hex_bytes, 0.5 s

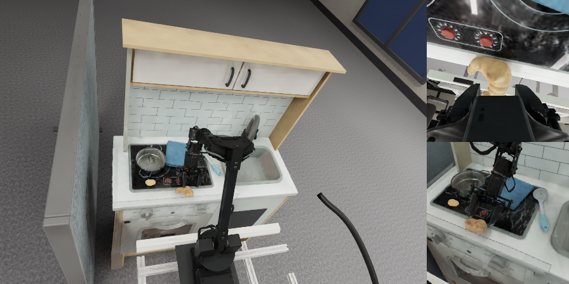R 125 717 471, 7 73 -69, 93 20 30, 40. Camera 763, 20 72 67, 96 -27 0

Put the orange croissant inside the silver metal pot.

7D87F98A980A7C87E12FB
